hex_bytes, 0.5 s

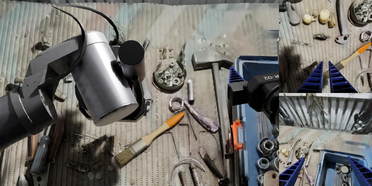R 220 639 301, -15 57 81, 98 1 17, 103. L -44 768 246, 5 99 16, 100 -4 -6, 15. Camera 831, 0 93 36, 100 0 0

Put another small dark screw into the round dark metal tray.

8008008008008008000004A45687D289965260DD97
